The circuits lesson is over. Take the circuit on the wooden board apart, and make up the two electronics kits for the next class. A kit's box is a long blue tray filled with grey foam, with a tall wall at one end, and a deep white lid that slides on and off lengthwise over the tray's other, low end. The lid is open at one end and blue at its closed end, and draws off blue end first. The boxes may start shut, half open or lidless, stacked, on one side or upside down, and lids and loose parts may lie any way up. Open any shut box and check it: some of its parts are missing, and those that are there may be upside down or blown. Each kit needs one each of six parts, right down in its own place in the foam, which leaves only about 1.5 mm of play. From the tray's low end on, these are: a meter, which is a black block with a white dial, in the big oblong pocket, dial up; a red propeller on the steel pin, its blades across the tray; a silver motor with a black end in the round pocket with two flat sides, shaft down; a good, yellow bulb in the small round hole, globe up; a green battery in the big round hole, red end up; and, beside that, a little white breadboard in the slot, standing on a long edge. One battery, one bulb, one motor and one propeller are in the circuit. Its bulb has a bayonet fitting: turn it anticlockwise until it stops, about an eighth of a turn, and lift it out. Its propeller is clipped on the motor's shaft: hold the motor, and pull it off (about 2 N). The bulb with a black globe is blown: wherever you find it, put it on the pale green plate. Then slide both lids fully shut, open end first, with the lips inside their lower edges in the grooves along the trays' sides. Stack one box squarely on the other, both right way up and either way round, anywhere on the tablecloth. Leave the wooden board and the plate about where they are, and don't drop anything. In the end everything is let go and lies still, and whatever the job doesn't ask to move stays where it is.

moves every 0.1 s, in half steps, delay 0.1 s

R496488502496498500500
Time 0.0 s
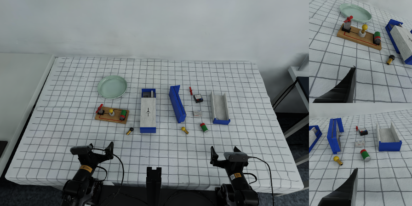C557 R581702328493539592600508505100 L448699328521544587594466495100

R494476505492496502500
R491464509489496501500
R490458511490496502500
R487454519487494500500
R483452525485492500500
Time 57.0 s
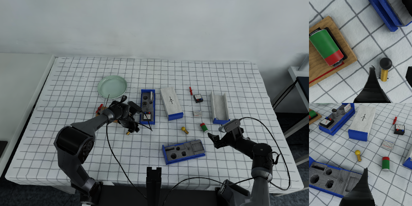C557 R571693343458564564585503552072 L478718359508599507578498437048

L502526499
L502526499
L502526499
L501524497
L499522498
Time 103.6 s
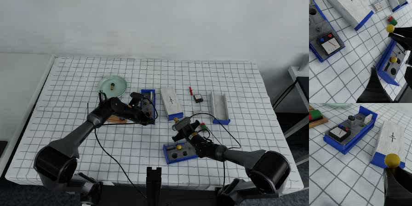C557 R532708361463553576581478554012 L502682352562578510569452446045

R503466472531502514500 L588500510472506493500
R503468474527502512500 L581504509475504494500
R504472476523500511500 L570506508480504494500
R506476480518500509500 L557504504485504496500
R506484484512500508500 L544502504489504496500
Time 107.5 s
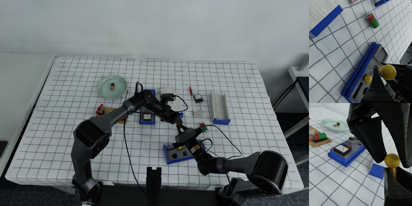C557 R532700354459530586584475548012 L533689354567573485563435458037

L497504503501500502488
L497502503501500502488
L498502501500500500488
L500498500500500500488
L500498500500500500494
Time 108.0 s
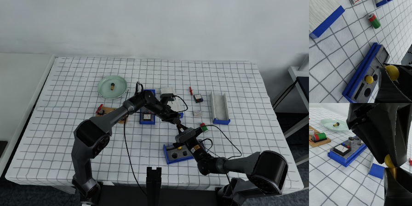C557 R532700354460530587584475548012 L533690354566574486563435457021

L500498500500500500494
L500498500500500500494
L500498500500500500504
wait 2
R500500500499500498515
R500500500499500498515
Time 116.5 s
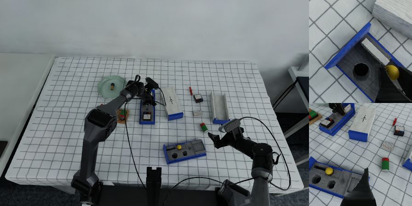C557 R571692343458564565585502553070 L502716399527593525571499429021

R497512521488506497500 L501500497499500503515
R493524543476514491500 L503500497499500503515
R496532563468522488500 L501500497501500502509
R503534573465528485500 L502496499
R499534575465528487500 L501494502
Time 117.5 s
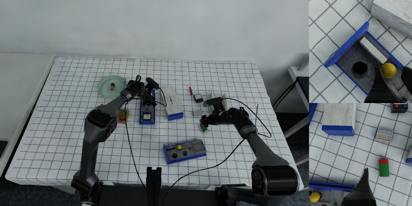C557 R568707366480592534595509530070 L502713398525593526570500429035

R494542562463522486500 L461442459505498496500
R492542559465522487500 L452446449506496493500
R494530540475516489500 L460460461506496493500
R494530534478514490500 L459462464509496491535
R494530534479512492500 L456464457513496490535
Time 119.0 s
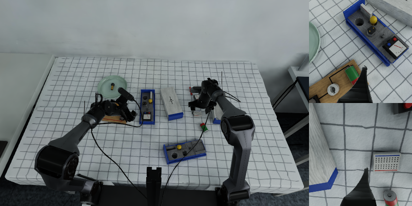C557 R566727385496600496600504505070 L477694368537582543576500435069

R498494501 L459484459513494490500
R498494501 L451484452513492490500
R498494501 L445484442515494489500
R500494500 L462490456511496491500
R500494500 L466492454511498491500
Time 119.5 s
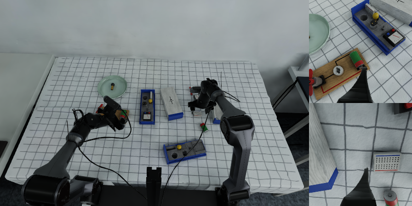C557 R566727385497600496600503505070 L466691358540575552579501439069

R500496500 L465492452510496489500
R500496500 L464490451510498489500
L473492455508498490500
L482494466506500493500
L487496471504500494500
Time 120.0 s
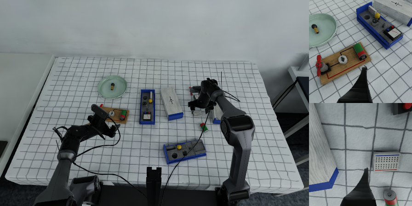C557 R566726385497600497600503505070 L458689349542568559581500442069

L488496475504500494500
L492496477504500494500
L495496480504502494500
L496498482504502494500
L496498482504502494500
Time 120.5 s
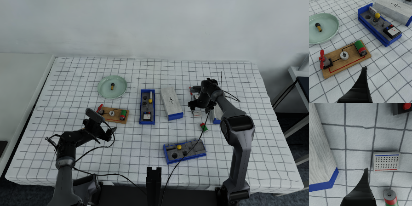C557 R566726385497600497600503505070 L455688345543566561582500443069

L496496482504500494500
L498496486
L502498490
L506500493
L506500495
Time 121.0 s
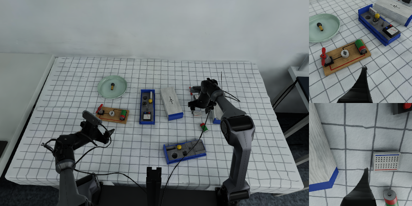C557 R566726385497600496600503505070 L454687343544565562582499443069

L505500497
L505502497
L504500498
hold
hold
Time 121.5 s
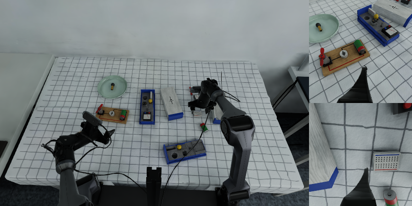C557 R566726385497600496600503505070 L454687343545564562582498443069

hold
hold
R499512498
R500522496499500503500
R500520496
R499520503
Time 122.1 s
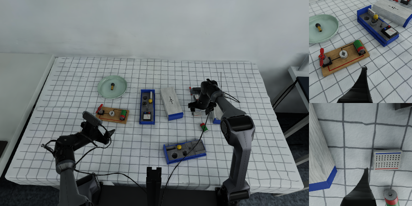C557 R566728384498600495600503505070 L454687343545564562582498443069

R498520505
R498522505
R497522503
R497526503
R497528503
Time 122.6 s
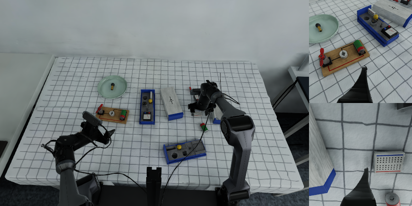C557 R566730384497600496600503505070 L454687343545564562582498443069

R496530502
R496524502
R496518502
R498514501498500501494
R498514501498500501494
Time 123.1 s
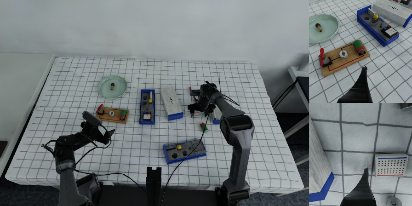C557 R566732384497600496600503505069 L454687343545564562582498443069

R498514501498500501488
R498512501498500501488
R499506503500500500488
R499502503500498500488
R498500501501500502488
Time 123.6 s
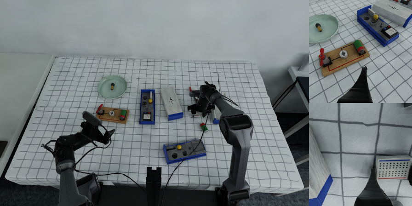C557 R566734384498600495600503505047 L454687343545564562582498443069

R498500501501500502488
R498500501500500500488
R498498501500500500488
R498498501500500500494
R499500503500500500494
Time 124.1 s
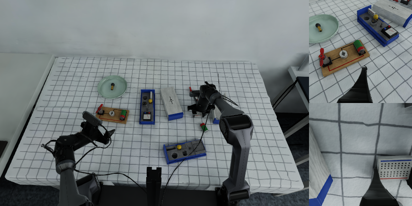C557 R566734384498600495600503505044 L454687343545564562582498443069

R501498502500500500494
R501498502500500500504
hold
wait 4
R499484498 L528500504494508501500
R499470498 L555500510486516504500
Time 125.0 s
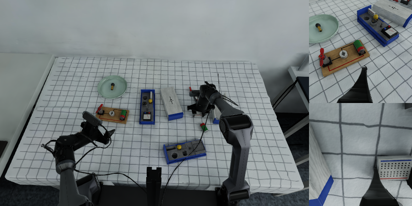C557 R566734384497600496600503505044 L455687342546564562581498442069

R499460498505500502500 L574496517482520504494
R498454496508502503500 L573494526481518507494
R497452497511502504500 L567496526481514507488
R493464494517502508500 L570496527481514507488
R489476494522502510500 L574496527480516505488
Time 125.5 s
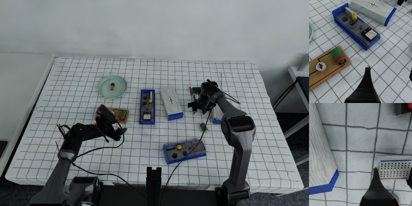C557 R565727385496600500600504505044 L470686344554571545571491430057

R486482498527502512500 L574494527482516504488
R485482505532502512500 L576494527483518506488
R485480505534504511500 L580496525483520506488
R485480507534504511500 L580498520483520506489
R483480506534502511500 L583502517480520505494
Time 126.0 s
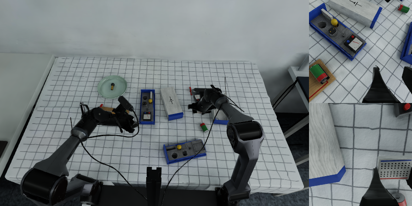C557 R563725385489598517599510504044 L486685349557578527561483422035

R481480507534502511500 L585504518480520505500
R481480507534502511500 L585506518480520505500
R479480507535502510500 L585510516482520504500
R478478506537502509500 L585514513483520506500
R480478505535502508500 L578516512485518505500
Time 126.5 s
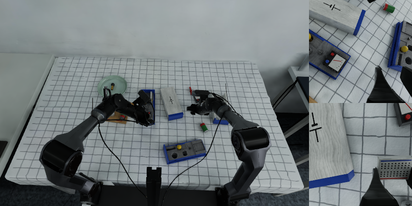C557 R559723386483591537599516505044 L503685353558582507549472417032

R476476505539504508500 L570522509486516504500
R473474504544504510500 L565526507488514503500
R468472502549504510500 L544520504493508503500
R467470500551504510500 L523510503496504502500
R465466496552504507500 L511502504
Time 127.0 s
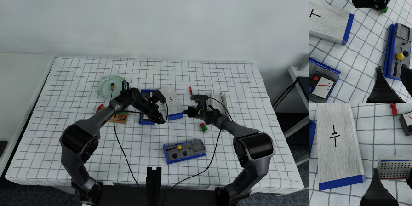C557 R552720386478575562597520510044 L515690355556583494541466416032

R466466494552504503500 L508500503
R465464487553504500500 L506500504
R461462483554502497500 L506500504
R457466474552498494500 L505502502
R454472466549496491500 L504502500
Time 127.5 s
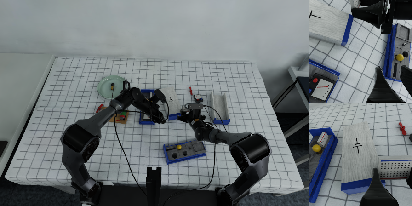C557 R543713383478549584597516516044 L516689355556583494541466416032

R450474453543492484500
R446474446539488480500
R465480459527492483500
R466482456520488482500
R461484450517484479500
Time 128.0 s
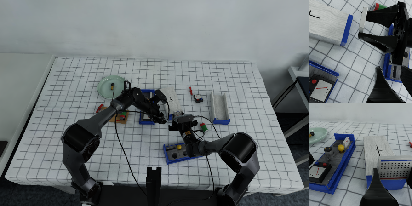C557 R532709375475532591596501527044 L516690355556583493541466416032

R467488452512484479500
R470484454509484481500
R474482459508484483500
R478482462506484484500
R482488466502484486500
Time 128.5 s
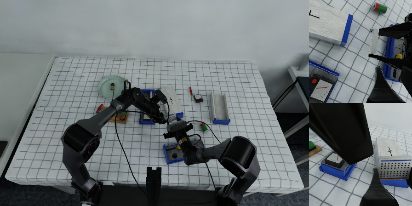C557 R524707365467531589591486538044 L516690355556583493541466416032

R485492472499486487500
R488494475498488490500
R490494478498488490500
R491494480498488492500
R492494482498488492500
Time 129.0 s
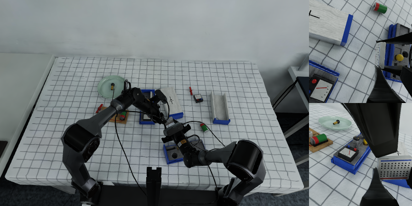C557 R521706361462534586587480546044 L516690355556583493541466416032

R491494480498488492500
R492494482498490492500
R493494485500492496500
R498494492
R502494495
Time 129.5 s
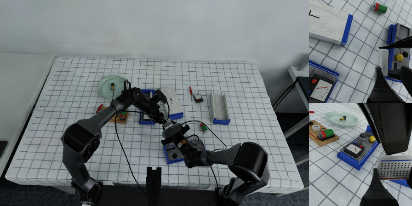C557 R519707359459538583583477551044 L516690355556583493541466416032

R502494495
R502494495
R500494496
R501496497
hold
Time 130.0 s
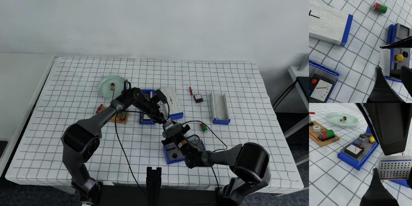C557 R519706359459537583583477551044 L516690355556583493541466416032

hold
hold
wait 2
L509506500505498502500
L517512499508498503500
L515512500508498503500
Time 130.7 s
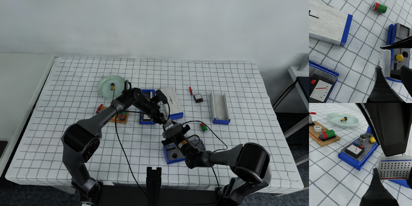C557 R519706358458537583582477552044 L517690355555583494541467415032

L512518503
L510522502
L510524502
L507522501
L507520501
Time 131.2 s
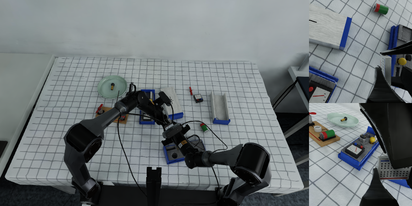C557 R519706358458537583582477552044 L520693355554584496541470414032

L507520501
L509522500
L505516502
L503512501
L501506502499498498494
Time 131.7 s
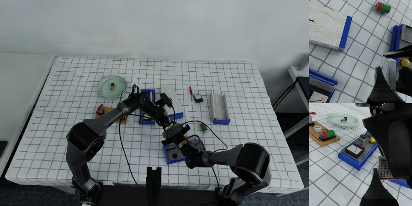C557 R519706358458537583582477552044 L521695355554584497542470414032

L501506502499498498494
L500506500499498498488
L500506500499498498488
L500504500502498499488
L501500502502498499490
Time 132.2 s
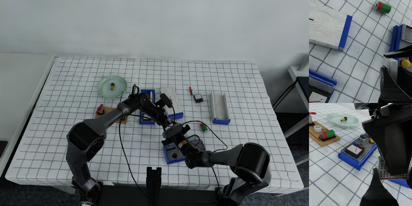C557 R519706358458537583582477552044 L522696355554584496542469415015

L501500502502500499492
L500498500502500499494
L500498500502500499495
L500498500500500500495
L501498502502500499504
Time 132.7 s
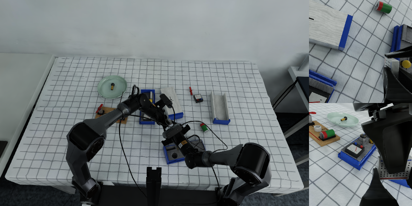C557 R519706358458537583582477552044 L522696355554584497543469415009

L500498500
hold
hold
R498500501500500500515
R498500501500500500515
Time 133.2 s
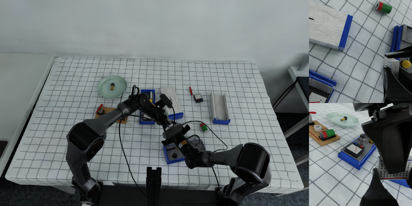C557 R519706358458537583582477552049 L522696355555584497543469415009

R498500501500500500509
hold
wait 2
R506494484
R514488469
R541488461494506496500
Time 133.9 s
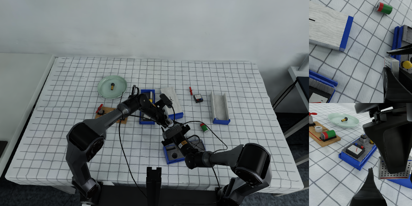C557 R519705357458537583582477552058 L522696355555584498543470415009

R567494460488510492500
R585506478476514491513
R592518495469514490513
R586522504467512491506
R586520504467508495500
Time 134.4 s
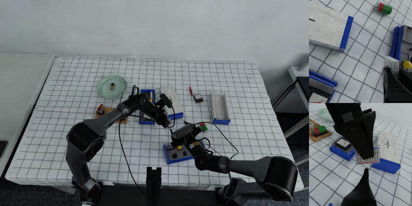C557 R534701354466547582586481547070 L522696355555584498543470415009

R585514503468506497500
R583508503468504502500
R553506500477500502500
R549496493480496505500 L501502488498506505500
R558486487483494506500 L503506474496512511500
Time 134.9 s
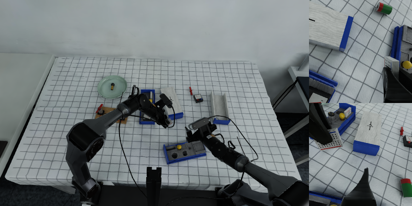C557 R550703356470560574589489545070 L522696355555584498542470415009

R572480484481494507500 L506508466496514515500
R546486485486492504500 L505508478497510512500
R539484471489488505500 L507512472496512515500
R545480459490488507500 L507516464495516518500
R553476452490486507500 L510520456494518520500
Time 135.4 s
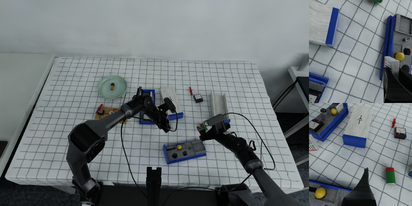C557 R565698352468566568589497545070 L523697347546588490536471411009

R534472449495484509500 L509526447493520523500
R517472450500482509500 L510530449494520525500
R505474458502484508500 L508530455493518523500
R495482474502488508500 L507528464494514520500
R490488487503492505500 L505528473496512515500
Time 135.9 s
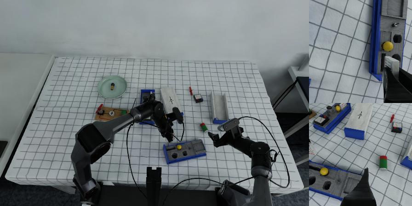C557 R572694344460566564586501552070 L525701336530593480527472408009

R489492496502496504500 L504526480497508512500
R490492498 L505522487498506510500
R491494500 L505522491497504508500
R493494499 L504522494499504507500
R493494499 L503524497499504507500
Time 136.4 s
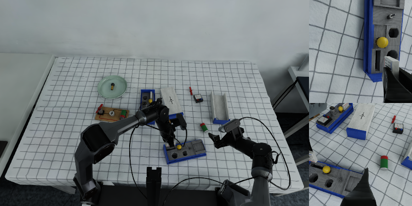C557 R572693343460565564585501552070 L526704332524594477523472407009

R493496499 L503524497499504507500
R496496500 L504520498498502505500
L503514501
L503510503
L502510504
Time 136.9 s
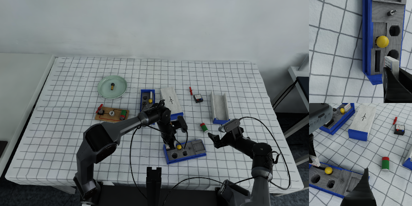C557 R571693343458565564585502553070 L526706331522595477522472407009

L502510504
L502510504
L502506504
L502504504
hold
